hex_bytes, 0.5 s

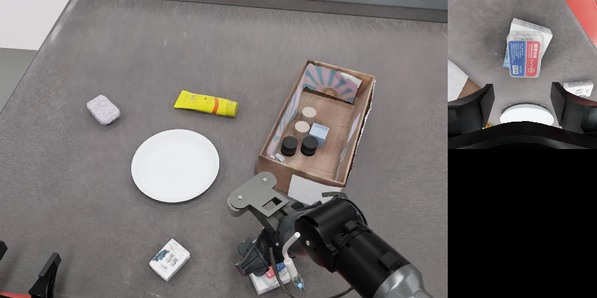R 71 603 249, -21 92 33, -80 3 -61, 76. L -312 579 220, 20 8 98, -98 -6 20, 86. Camera 704, 0 81 59, 100 0 0

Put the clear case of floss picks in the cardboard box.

7F97F67F28028067F71B8800800800800800800000
